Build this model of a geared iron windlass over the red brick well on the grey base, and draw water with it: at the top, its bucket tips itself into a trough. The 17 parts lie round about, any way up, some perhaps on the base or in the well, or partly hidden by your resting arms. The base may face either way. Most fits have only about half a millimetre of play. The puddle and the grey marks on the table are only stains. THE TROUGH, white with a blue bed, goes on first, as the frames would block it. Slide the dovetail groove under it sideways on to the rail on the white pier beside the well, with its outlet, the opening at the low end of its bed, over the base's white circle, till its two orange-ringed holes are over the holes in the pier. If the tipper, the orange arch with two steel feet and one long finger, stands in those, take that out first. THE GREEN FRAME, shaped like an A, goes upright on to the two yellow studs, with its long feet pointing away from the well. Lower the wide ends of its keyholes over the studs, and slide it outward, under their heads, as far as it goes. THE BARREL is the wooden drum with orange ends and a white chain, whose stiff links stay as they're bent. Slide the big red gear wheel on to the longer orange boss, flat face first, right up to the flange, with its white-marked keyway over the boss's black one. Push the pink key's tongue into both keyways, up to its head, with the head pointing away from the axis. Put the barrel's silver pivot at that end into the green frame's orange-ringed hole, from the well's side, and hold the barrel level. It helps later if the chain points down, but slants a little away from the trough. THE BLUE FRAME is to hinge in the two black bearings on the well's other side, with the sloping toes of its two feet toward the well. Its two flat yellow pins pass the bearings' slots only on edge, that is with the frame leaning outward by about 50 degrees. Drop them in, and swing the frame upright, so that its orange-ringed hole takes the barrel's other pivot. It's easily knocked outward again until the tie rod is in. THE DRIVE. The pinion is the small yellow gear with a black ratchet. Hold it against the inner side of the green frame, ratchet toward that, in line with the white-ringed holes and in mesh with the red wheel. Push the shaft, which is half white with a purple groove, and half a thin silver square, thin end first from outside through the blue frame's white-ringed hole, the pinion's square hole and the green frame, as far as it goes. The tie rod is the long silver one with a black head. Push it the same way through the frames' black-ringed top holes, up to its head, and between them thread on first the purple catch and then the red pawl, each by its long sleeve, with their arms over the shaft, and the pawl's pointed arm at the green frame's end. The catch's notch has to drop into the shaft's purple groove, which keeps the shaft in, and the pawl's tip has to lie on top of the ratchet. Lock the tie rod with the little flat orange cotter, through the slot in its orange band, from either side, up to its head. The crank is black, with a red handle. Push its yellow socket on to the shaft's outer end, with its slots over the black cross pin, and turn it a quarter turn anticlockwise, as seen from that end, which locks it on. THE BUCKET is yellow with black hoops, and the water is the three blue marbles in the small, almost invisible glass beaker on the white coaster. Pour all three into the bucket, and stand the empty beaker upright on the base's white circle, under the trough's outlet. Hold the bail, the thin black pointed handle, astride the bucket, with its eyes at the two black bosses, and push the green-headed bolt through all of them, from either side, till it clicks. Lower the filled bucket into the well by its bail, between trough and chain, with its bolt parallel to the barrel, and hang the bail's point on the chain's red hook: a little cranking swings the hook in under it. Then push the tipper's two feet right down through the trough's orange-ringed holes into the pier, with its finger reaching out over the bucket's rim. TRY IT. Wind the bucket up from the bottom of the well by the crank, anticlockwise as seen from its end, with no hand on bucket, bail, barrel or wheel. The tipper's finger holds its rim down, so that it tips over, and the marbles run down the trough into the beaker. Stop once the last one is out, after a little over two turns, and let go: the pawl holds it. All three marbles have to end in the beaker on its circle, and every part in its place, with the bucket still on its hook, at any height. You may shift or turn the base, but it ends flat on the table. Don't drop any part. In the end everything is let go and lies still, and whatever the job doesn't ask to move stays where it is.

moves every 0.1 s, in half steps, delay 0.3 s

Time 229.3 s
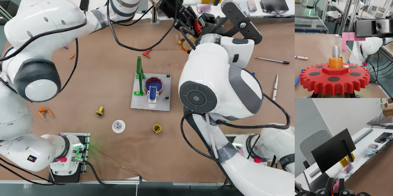C571 R557594347538532587576543450009e597604195 L548615352575544450458474413036e413594301

R499506504
R498506503
R496504502
R496504502
R496504502
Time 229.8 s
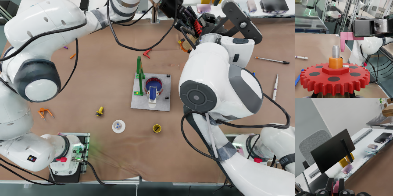C571 R557595347539532586576542450009e597605195 L548615352575544450458474413036e413594301

R496504502
R496504502
R496504502
R496504502
R496504502
R496502502
R496500502
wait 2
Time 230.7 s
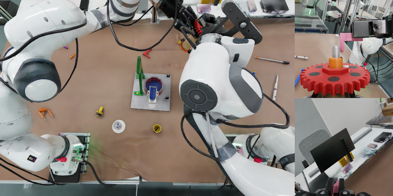C571 R557595347539533586576542450009e597605195 L548615352575544450458474413036e413594301

R497500501
hold
R496500499
R496500499
R496498499
R496498499
R496498499
R496498499
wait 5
R497500501
R497502501
R497504501
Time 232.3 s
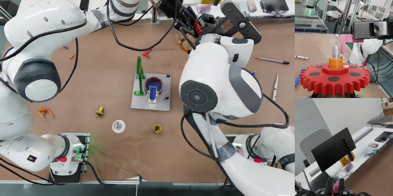C571 R556595347538533587576542451009e597605195 L548615352575544450458474413036e413594301

R497506501
R497506501
R497506501
R499506502
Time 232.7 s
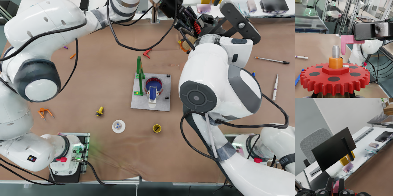C571 R556596347538533587576542451009e597605195 L548615352575544450458474413036e413594301

R499506502
R499506502
R499506502
R501504503
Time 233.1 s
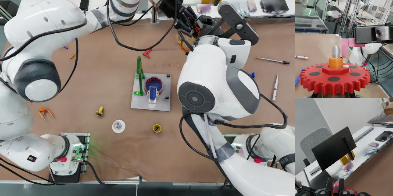C571 R555596347537533587577542451009e597605195 L548615352575544450458474413036e413594301

R501502503
R502502504
R502502504
R502502504
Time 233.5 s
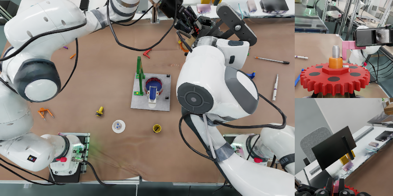C571 R555597347537533587577541451009e597605195 L548615352575544450458474413036e413594301

R502502504
R502502504
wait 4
L501498496
L501498496
R501504503 L501498496
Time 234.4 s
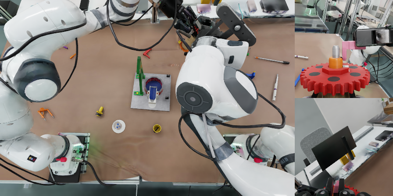C571 R555597347537533587576542451009e597605195 L548616353575544451458474413036e413594302

R498510503 L501498496
R498512503 L501498496
R496512502 L501498496
R496514502 L501496496
R496514502 L503496495
R493516503 L503496495
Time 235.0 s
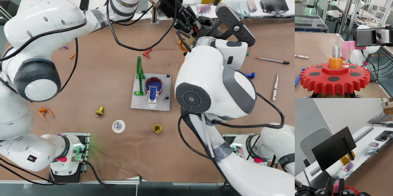C571 R555597347538533587576543451009e596605195 L548616353575544451458474413036e413594302

R493516503 L503496495
R493518503 L503496495
R493518503 L503496495
R496514502 L503496495
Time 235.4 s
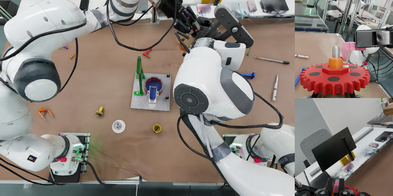C571 R554598347538532587576543451009e596606195 L548616353575544451458474413036e413594302

R498510503 L503496495
R499508504 L503496495
R499508504 L503496495
R499508504 L503496495
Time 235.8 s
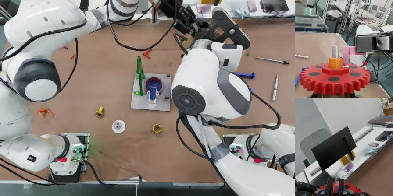C571 R553599347538532587576542451009e596606195 L548616353575544451458474413036e413594302

R499510504 L503496495
R499510504 L502496497
R499510504 L502496497
R501510503 L502496497
R501510503 L502496497
R501510503 L502496497
R501510503 L502496497
R501510503 L502496497
R501510503 L502496497
R499510504 L502496497
R499510504 L502498497
R499512504 L502498497
R499512504 L502498497
R502510504 L502498497
R504510505 L502498497
R503510502 L502498497
R502508501 L502498497
R501508503 L502498497
R499508504
R501510503
R502510504
R502510504
R502510504
R502510504
R502510504
R502510504
R502510504
R502510504
R502510504
R502510504
R502510504
R502510504
R502510504
R502510504
R504512505
R506512506
R505512503
R506514502
R504512501
R503512499
R500510500
R499510502
R498510503
R498510506
R500510507
R502512508
R501512506
R502512504
R502512504
R502512504
R502512504
R502512504
R502512504
R502512504
R502512504
R502512504
R502512504
R502512504
R501512503
R499510502 L496502502
R499510502 L496502502
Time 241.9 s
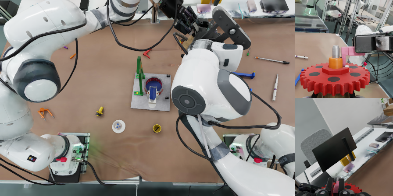C571 R553599347538531587576543451009e595607195 L548615352575544451458474413036e413594301

R502512504 L496502502
R504512505 L496502502
R505512503 L496502502
R505514503 L496502502
R504512501 L496502502
R504512498 L496502502
R502512497 L496502502
R501510496 L496502502
R498508496 L496502502
R497508498 L495502504
R496508499 L495502504
R496506502 L495502504
R497508505 L495502504
R497508508 L495504504
R500508507 L495504504
R500510507 L495504504
R501510506 L495502504
R502510501 L495502504
R502508501 L496502502
R502508501 L496502502
R502508501 L495502504
R502508501 L495502504
R502508501 L495502504
R502508501 L495502504
R502508501 L495502504
R502508501 L495502504
R502508501 L496502502
R502508501 L496502502
R502508501 L496502502
R502506501 L498500503
R502506501
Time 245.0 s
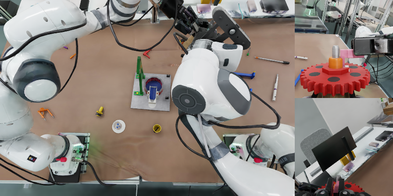C571 R553599348538532587576543451009e595607195 L549615352575544450458474413036e413593301

R503504499
R503504499
R503504499
R503504499
R503504499
R503504499
R504504498
R504504498
R501508498
R499512497
R498516496
R495520497
R493522496
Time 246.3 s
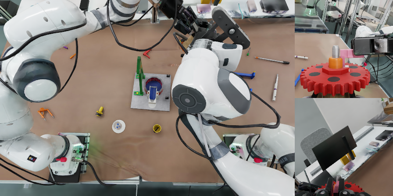C571 R553600348538532587576543451009e595606195 L548616352575544451458474413036e413593301

R496520495
R498518496
R498518496
R498520496
R497520498
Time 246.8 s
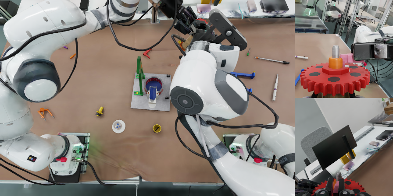C571 R552601348538532587577542451009e595607195 L548615352575544450458474413036e413593301

R498518496
R499516497
R501514498
R502514497
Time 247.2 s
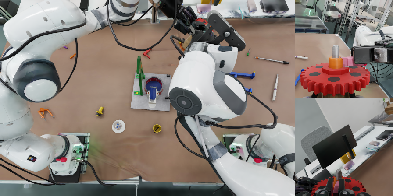C571 R551602348537532587577541452009e595607195 L548615352575544450458474413036e413593301

R502514497
R501514498
R502514497
R501514498
R501514498
R502514497
R501514498
R501514498
R502514497
R501510498
R501506498
R500502500500500500491
R502500501
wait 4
R502500501500500500514
R502500501500500500514
R500500500500500500514
R497496498502498501505 L499506504
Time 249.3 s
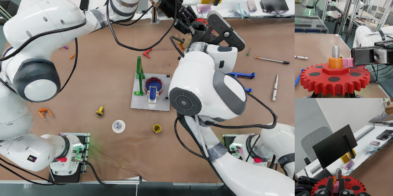C571 R551602348537532587577541452009e595607195 L548615352575544450458474413036e413593301

R491492496 L498510506
R491492496 L498510506
R491492496 L498510506
R491490496 L499510504
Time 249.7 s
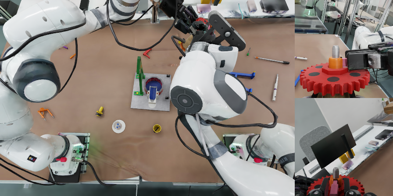C571 R553603348538533587577541451023e595606195 L548614352575544450457474413036e413593301

R490490493 L499510504
R490490493 L498508503
R490490493 L498508503
R490490493 L498508503
R490490493 L498508503
R490490493 L498508503
R490490493 L498508503
R493490493 L498508503
R494492494 L498508503
